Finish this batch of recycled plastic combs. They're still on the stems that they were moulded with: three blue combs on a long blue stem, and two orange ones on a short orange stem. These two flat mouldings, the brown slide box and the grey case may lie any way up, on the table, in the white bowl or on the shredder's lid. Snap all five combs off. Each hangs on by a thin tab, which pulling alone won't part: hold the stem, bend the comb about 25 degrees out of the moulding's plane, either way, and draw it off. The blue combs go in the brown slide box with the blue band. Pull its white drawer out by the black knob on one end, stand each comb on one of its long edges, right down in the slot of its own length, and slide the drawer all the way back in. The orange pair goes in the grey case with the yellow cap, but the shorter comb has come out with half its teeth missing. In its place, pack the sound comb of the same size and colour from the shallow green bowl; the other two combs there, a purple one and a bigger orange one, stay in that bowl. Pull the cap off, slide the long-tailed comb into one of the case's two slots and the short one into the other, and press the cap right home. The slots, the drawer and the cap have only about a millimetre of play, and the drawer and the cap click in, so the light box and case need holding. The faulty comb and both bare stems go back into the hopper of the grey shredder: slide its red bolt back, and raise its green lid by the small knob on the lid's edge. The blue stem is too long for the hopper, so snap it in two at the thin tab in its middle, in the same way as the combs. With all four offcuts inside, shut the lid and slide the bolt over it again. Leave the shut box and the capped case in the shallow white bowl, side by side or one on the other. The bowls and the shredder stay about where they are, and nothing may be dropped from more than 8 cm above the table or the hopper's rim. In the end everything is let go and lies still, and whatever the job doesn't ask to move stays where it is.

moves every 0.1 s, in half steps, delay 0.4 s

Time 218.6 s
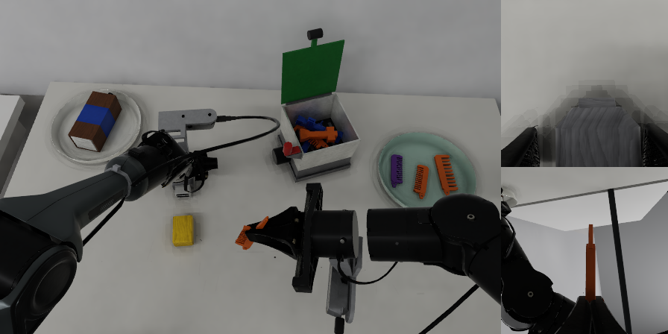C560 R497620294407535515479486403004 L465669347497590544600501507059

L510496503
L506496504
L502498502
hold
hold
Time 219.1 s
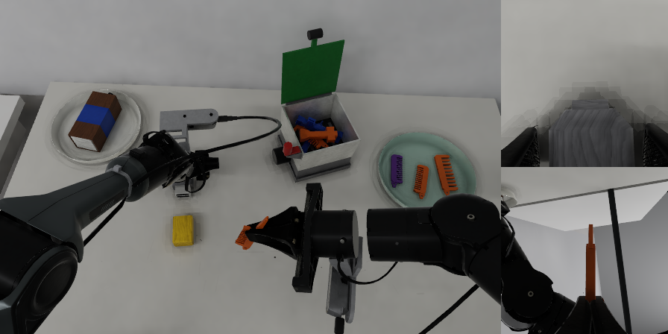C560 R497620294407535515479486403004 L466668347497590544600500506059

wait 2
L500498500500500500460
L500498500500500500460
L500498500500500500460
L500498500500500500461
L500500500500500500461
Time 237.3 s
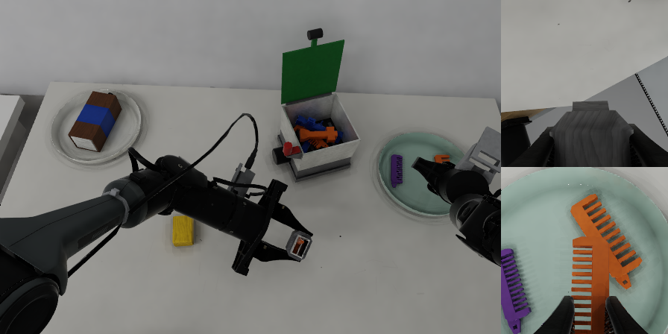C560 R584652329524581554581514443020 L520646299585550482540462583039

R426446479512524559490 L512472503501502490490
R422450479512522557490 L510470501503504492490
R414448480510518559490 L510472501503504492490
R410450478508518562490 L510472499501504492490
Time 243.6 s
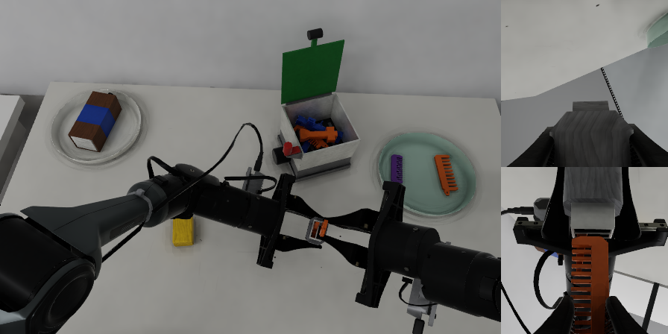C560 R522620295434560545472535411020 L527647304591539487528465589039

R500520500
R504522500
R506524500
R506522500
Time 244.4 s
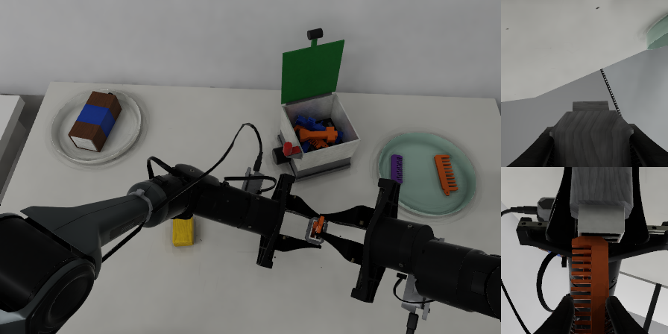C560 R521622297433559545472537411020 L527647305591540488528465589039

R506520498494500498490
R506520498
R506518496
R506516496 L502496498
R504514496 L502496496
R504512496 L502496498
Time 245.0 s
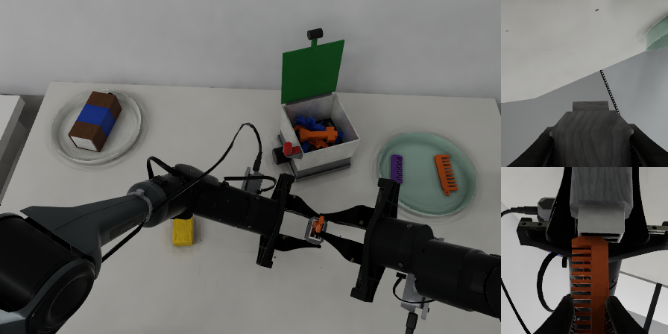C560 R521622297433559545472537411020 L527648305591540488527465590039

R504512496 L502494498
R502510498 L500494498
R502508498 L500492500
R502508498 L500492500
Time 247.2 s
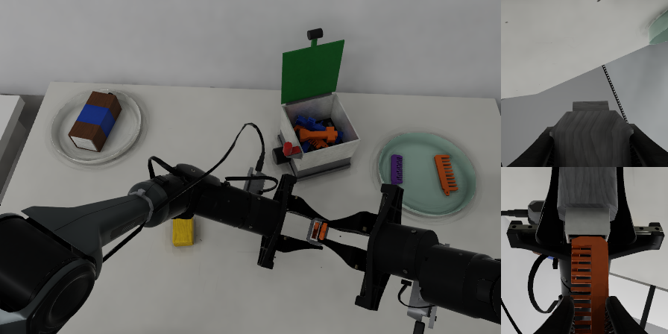C560 R522621294434562544473535410020 L527647304591539487528464589039

L504496494
L504496494
L504496494
L502496494
L502498496
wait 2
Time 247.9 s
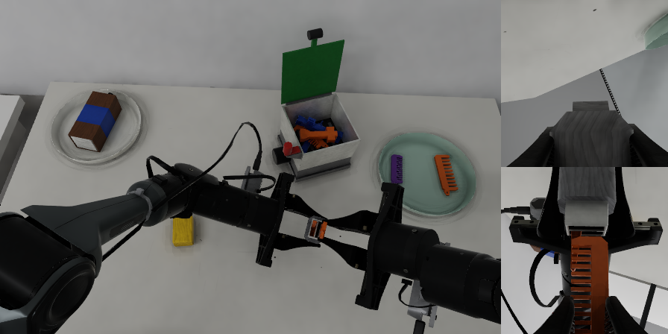C560 R522620294434561544473535410020 L527647305591539488528464589039

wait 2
R500504502
R500510504
R500512504
R502518504
R502520502
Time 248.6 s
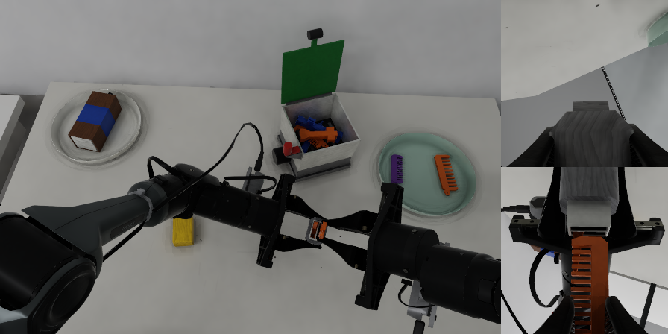C560 R521620294434561544473535410020 L527647304591539487528464589039

R502522502
R502522502494502498490
R500522502494502496490
R500522500
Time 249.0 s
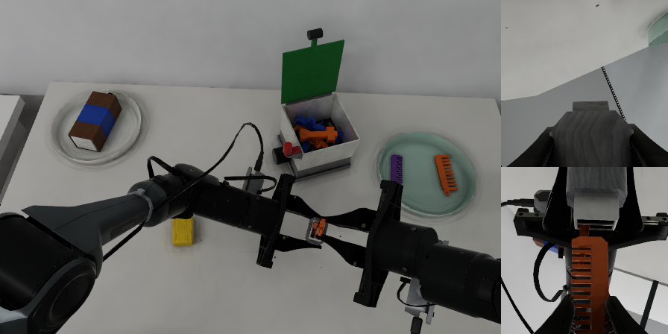C560 R521620295433559545473537411020 L527647304591539487528464589039

R500518500
R502518502
R504520504
R506524506
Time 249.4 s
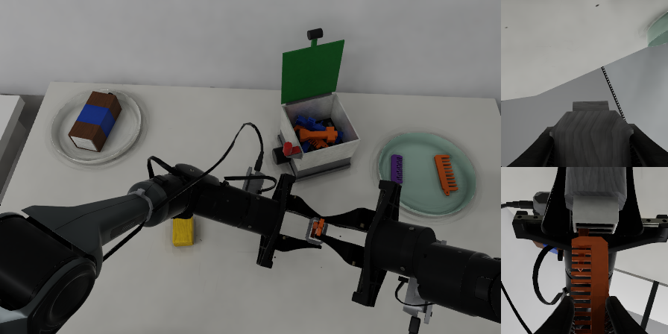C560 R521620295433559545472536411020 L527647304591539487528464589039

R509528507
R506526506
R506524504
R506520502
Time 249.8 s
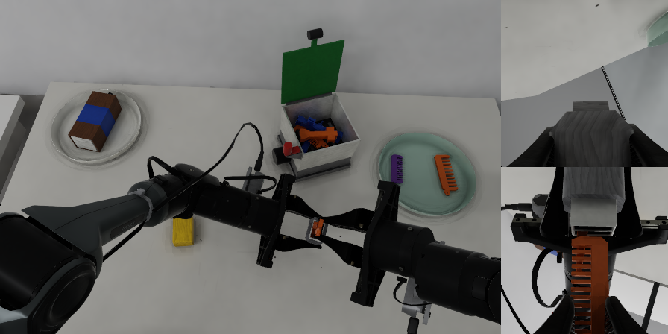C560 R521621295434560545472536411020 L527647304591539487528464589039

R506520500
R506520500
R506520500
R504518500
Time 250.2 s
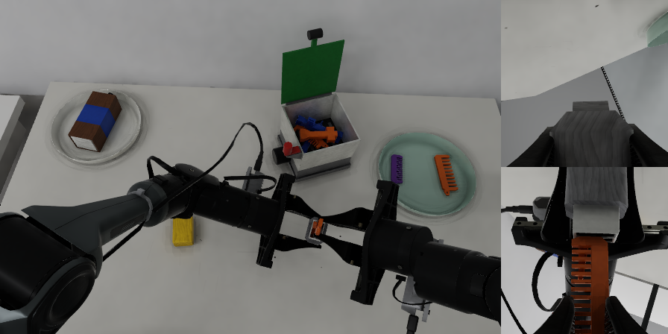C560 R521622296433560545473537411020 L527647305591539487528464589039

R504516500
R504514500
R504512498 L500494498
R504510498 L500494498
R504510498 L500494498
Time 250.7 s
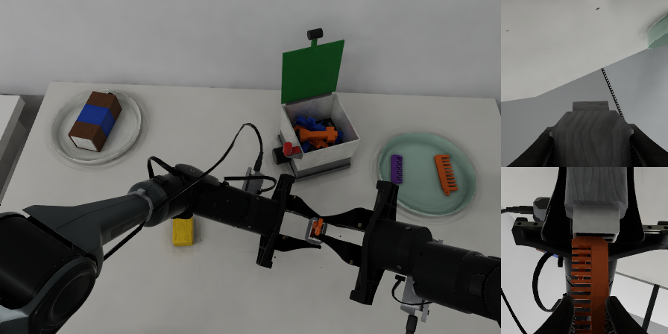C560 R521622296434560545472536411020 L527648305591539487528465589039

R504510498 L500494498
R504508498 L500494498
R502508498 L500494498
R502506496 L500494498
R501506492 L500494498
R503506492 L500494498
R503504490 L500494498
R503504490 L500494498
R503504492 L500496500
R503504492 L498494500
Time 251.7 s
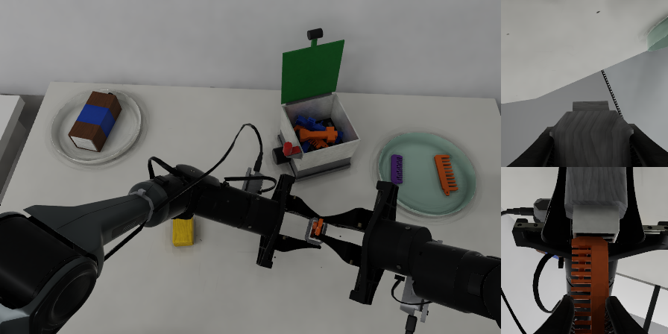C560 R521623296434560545472536411020 L527648305591540487528465589039

R505504492 L498496500
R508504493 L500496500
R508506493 L500496502
R508506493 L498496502
R508506495 L498496502
R508506495
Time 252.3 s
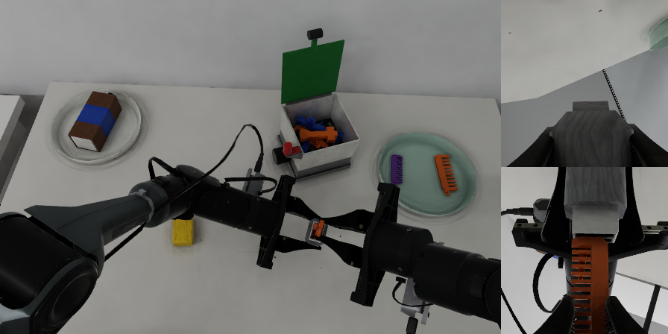C560 R521623296434560545471535411020 L527648304591540487528465589039

R508506495
R508506495
R508506495
R506506496
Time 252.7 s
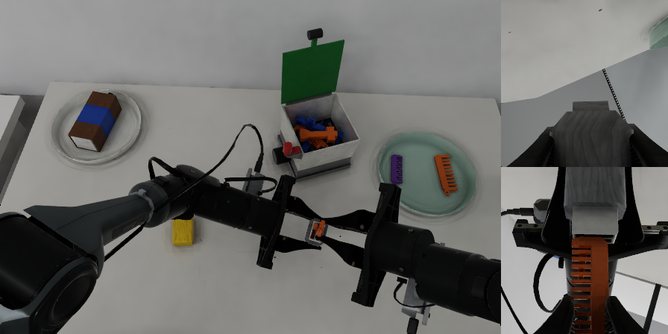C560 R521623296433559545471535411020 L527648304591540487528465589039

R506506496
R506508496
R506508496
R506508494
R505508492
R503508492
R501506492
R498496494 L499520510500494506490
R495490492 L497526516501492508490
R493490492 L497524514501492508490
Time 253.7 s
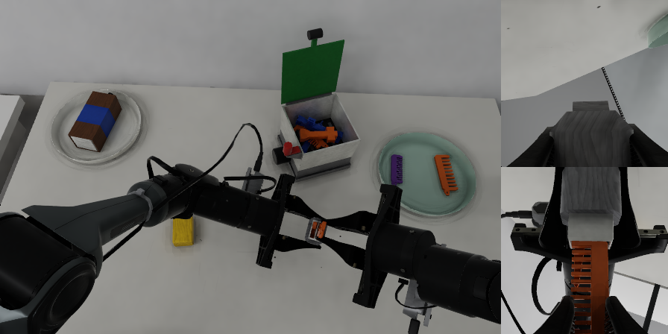C560 R522624295434560545471535411020 L527646304591538486529464589039

R493490492 L495522514500494506490
R491488493 L495520514498494506490
R491486493 L495518512498494504490
R491484493 L495514512498496504490
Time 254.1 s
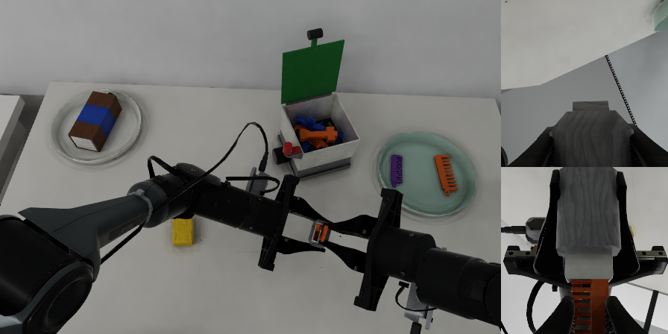C560 R523625295435562545471534411020 L528644302592537484530464588039

R491484493 L495512510
R491486493 L495510510
R494486494 L497506508
R496486496 L497502508
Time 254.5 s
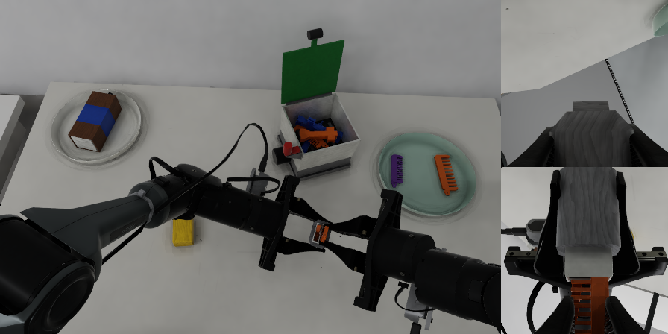C560 R523626295435562545471534411020 L528645302591538485530464588039

R496486496 L497502508
R496488496 L497502508
R496490496 L496500504
R498496496
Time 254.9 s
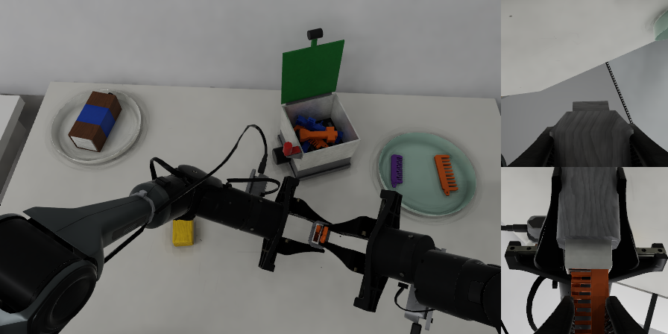C560 R523626295435562545471535411020 L528647303591538485530465589039

hold
hold
hold
R498504504
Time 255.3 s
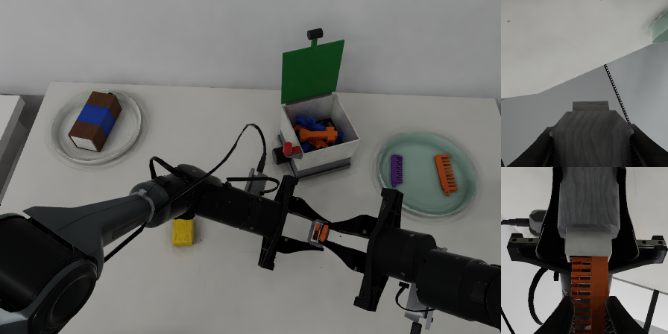C560 R523624295435561545471535411020 L528647303591539486529465589039

R499508508
R499512514
R499518516
R501524518
R503528518 L504498496
R503526514498502500515 L505496492
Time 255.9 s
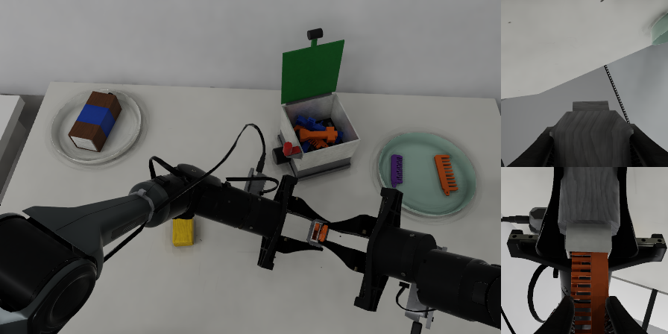C560 R522624295435561545472536411020 L528647304591539486529465589039

R505524512496504500515 L507494487
R507522510496504500512 L509492485
R507514512 L509492485
R507510516 L509492485
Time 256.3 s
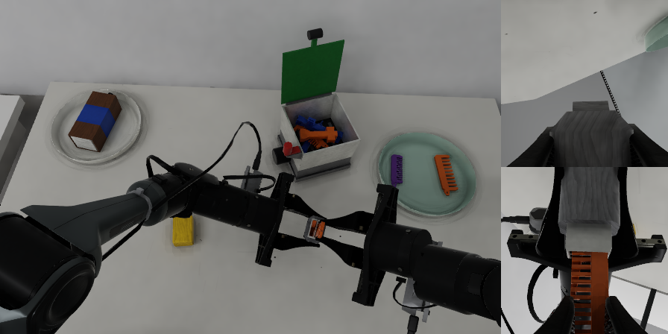C560 R522625296433560544474537411021 L527648305591540488528465589039

R507508516 L509494487
R505506514 L507494489
R520480497 L465482522504486504490
R533456480 L423472555507470510490
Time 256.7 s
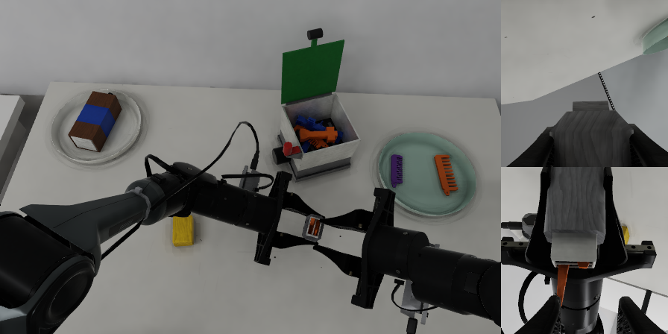C560 R522627296433561542475535410034 L526648306591540488527465590039

R530450474504496494500 L391470581509454513490
R520456473505490486500 L376478594509446517490
R497482492508478473523 L376486598509446517490
R480504507511470461523 L380488602509446517490
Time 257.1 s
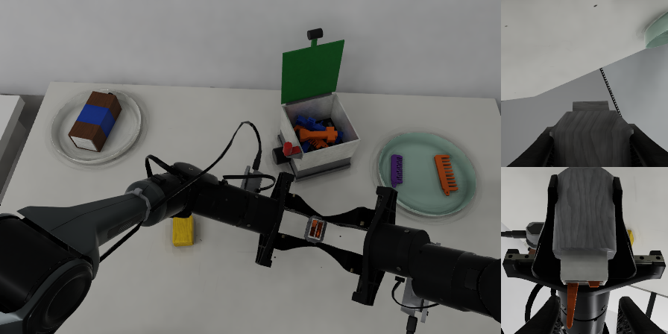C560 R523627296434561544472534410034 L525645306591540490526464590039

R465522520515462455511 L399492613513450515490
R458534525517458451500 L416496624517454513490
R454536529521456449500 L449502640523468511490
R454532533525456448500 L476506650529482508490
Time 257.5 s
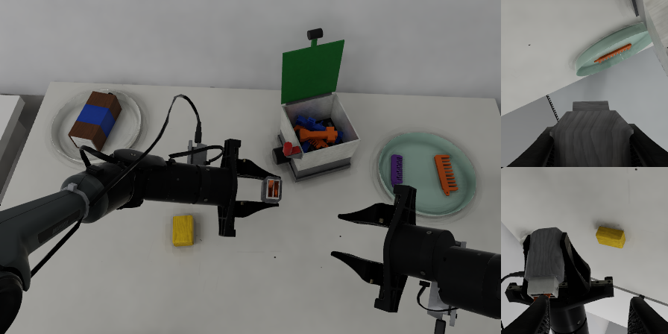C560 R526622293437566541482539410051 L507638321588545517503458591039

R450528535529456450500 L499524642533498508490
R448526535529456452500 L513534631535508508490
R444522536533454454500 L513534601531514508490
R442518536535454454500 L511528573526514506490
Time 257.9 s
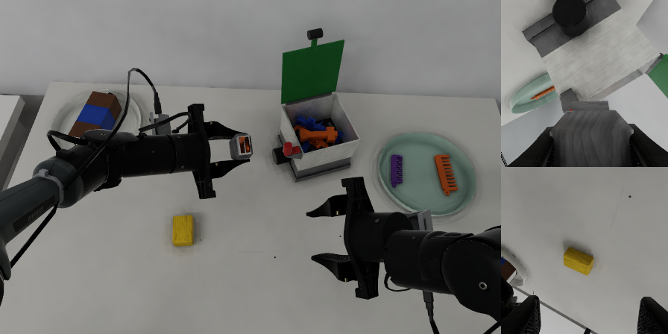C560 R519629296447579531515544412057 L497635341580545539487449585039

R438512534537454455500 L503516544518510507490
R434508534539454455500 L496506528514506507490
R428504533541452457500 L489496519510502505490
R424500531543452459500 L487492515508498505490
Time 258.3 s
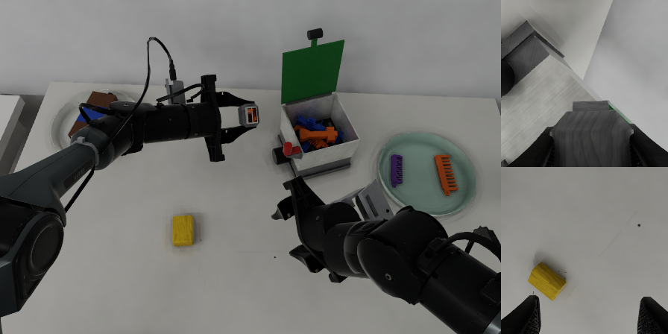C560 R509638300461588528548545425057 L501641360582539541492437577039

R420494527544452461500 L487492513506496506490
R415488524546452463500 L487492513506496506490
R411484518548452465500 L487492513506496506490
R409480514550452467500 L487492513506496504490
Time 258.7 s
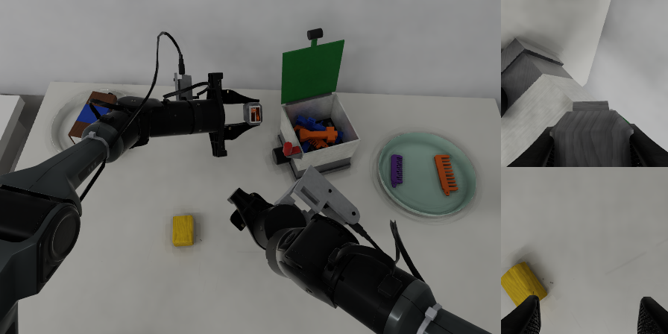C560 R498646304475591532576539448057 L502643363584538538496434575039

R413472512548456471500 L491492511506496504490
R418464509546460475500 L495492508
R436452508541470483500 L498492504
R452444509535478490500 L500494502
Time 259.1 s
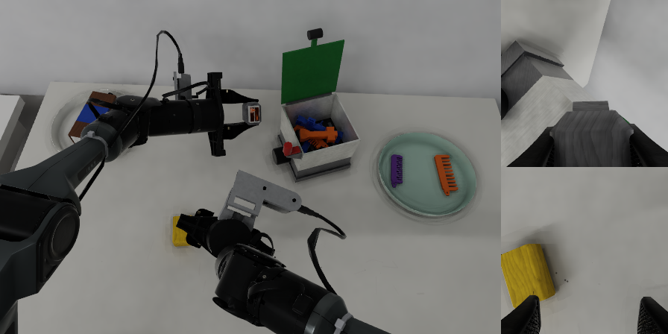C560 R484654305484589542593528477057 L501643363584538538497433574039

R475436514528488496500
R487432517522494501500
R495430518518496503500
R497430518518498503500
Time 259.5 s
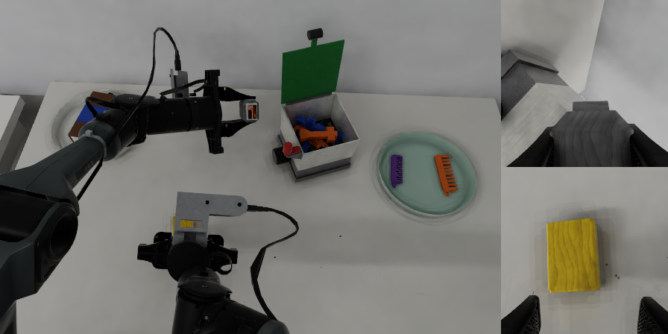C560 R472659304486585552599515501057 L500643364583539540497431573039

R499430518518498503500
R499430518518498505500
R497436514516498503500
R499450510510500503500
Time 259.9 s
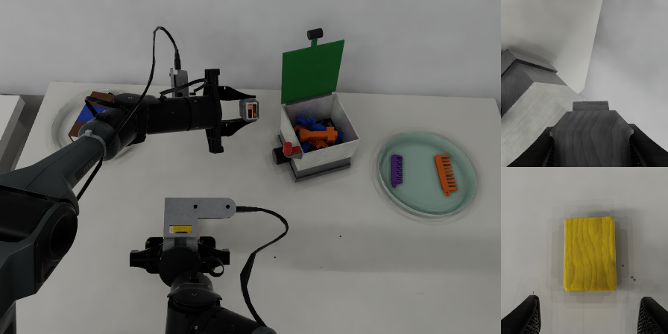C560 R469660303486583554599513505057 L500642364583539540497431572039

R498472504506500502500
R500490502
hold
hold
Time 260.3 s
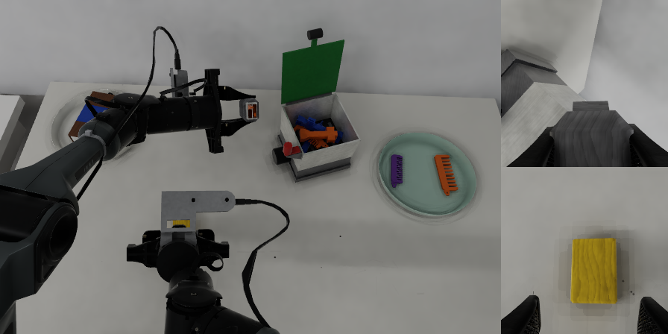C560 R469654305485580558599513507057 L500642364583539540497431572039

hold
hold
R499522514505500492500
R498542526511502483500
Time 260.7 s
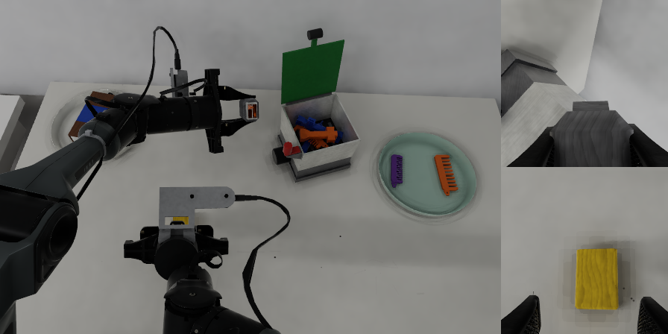C560 R469651306485579560599514507057 L500642364583539540497431572039

R498556534513504479500
R500560532513504479500
R503542522509504485500
R505526518507502489500
R505516514505502492500
R505510510504504494500
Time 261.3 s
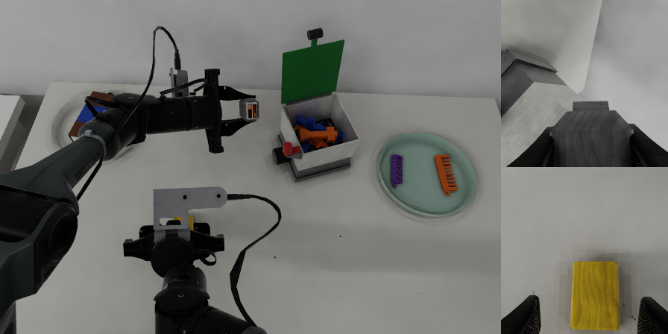C560 R468657310490576564600506508057 L500642364583539540497431572039

R507508508502504496500
R508506503
R508504503
R508504503
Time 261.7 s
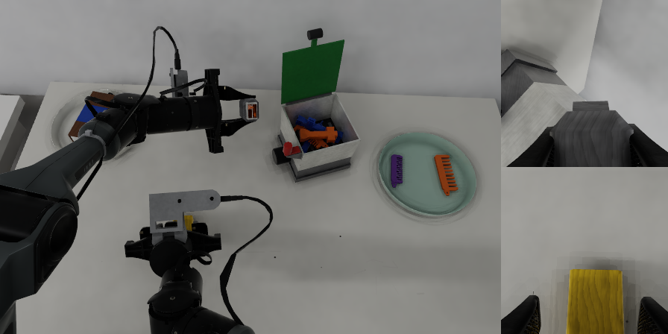C560 R467661312493574567600502508057 L500642364583539540497431572039

R508504503
R508508503
R506510502
R504518502
R504524502
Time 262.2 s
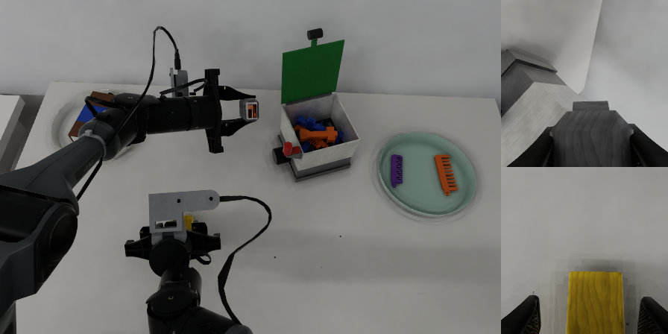C560 R468661312494574567600501508057 L500642364583539540497431572039

R502524500
R502526498
R502526498
R502526498
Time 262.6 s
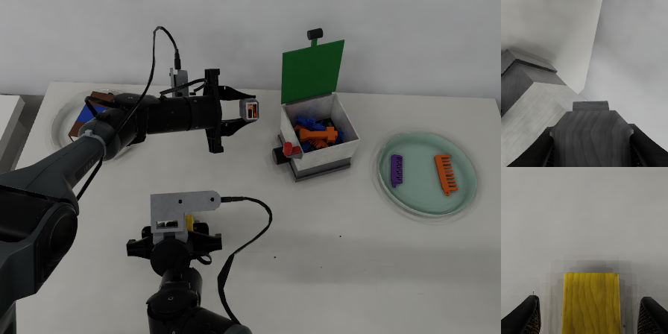C560 R468662313495574567600501506057 L500642364583539540497431572039

R502528498
R502522498
R502516496
R502510496
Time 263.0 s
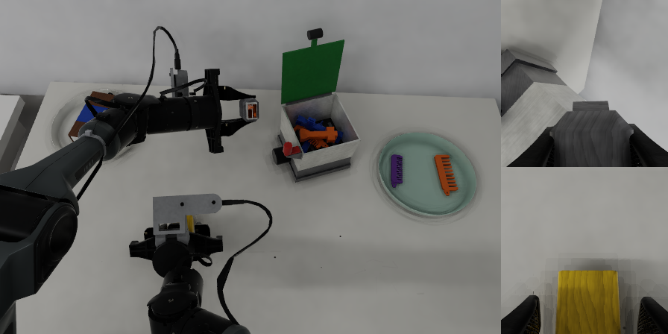C560 R469665313496574568600500506057 L500642364583539540497431572039

R502508496
R502510496
R504508498
R504508498
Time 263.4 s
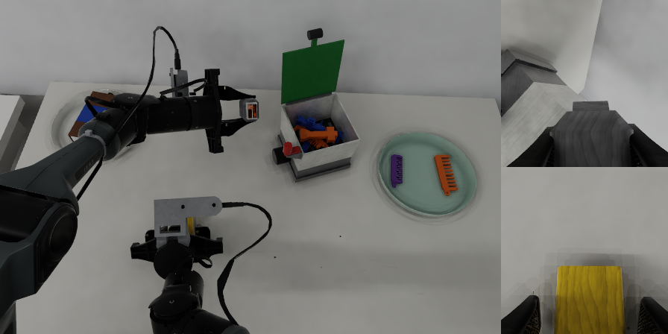C560 R468667313496574568600500506057 L500642364583539540497431572039

R502506498
hold
hold
hold
R500500500500500498460
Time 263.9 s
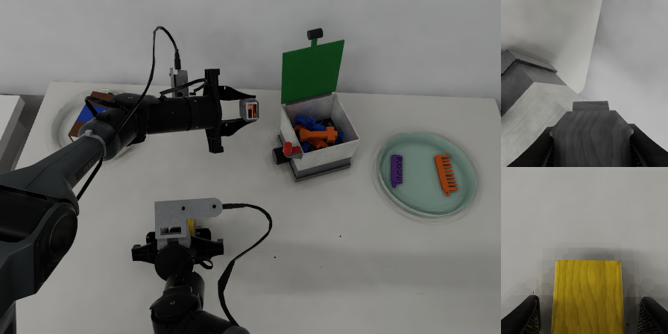C560 R469668313496574567600500506057 L500642364583539540497431572039

R500500500500500498460
R500500500500500500460
R500498500500500500466
R500498500500500500466
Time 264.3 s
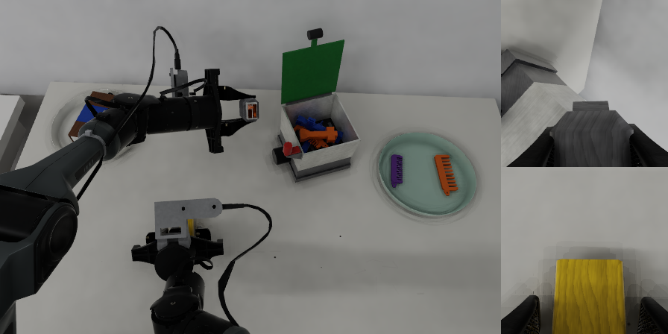C560 R468668313496574567600500507050 L500642364583539540497431572039

R500498500500500500466
R502474500 L451506487492490503490
R502450500498502502490 L402512476484480507490
R506424500493510514490 L370520469481472509490
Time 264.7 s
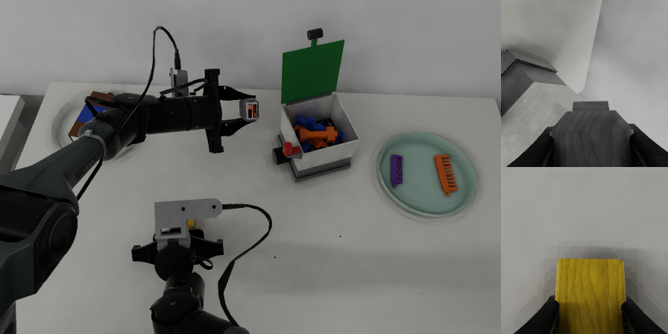C560 R468668313496574567600500507034 L500642364583539540497431572039

R508404501490518527490 L362526467481468511490
R512392503483526539490 L361530457481468511490
R516388503477532548490 L364534449481468511490
R514394497469532552490 L364536439479466511490
R511398489468530554490 L365540435479464509490
